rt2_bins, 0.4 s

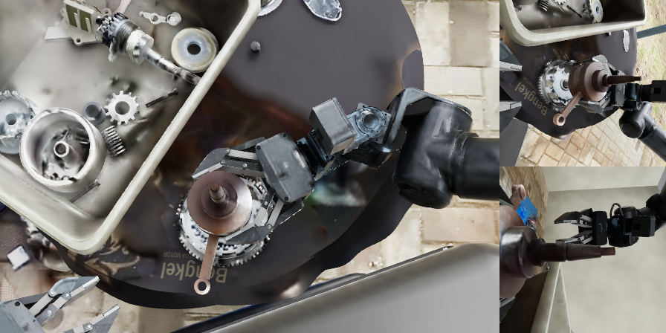R 265 35 90, -17 98 8, 98 18 -4, 76. L 201 184 132, 26 -72 -64, -94 -34 0, 32. Camera 157 22 797, 20 -7 -98, -31 -95 0

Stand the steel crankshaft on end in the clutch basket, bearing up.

0 129 128 129 128 128 128 1 128 128 128 128 128 128 179
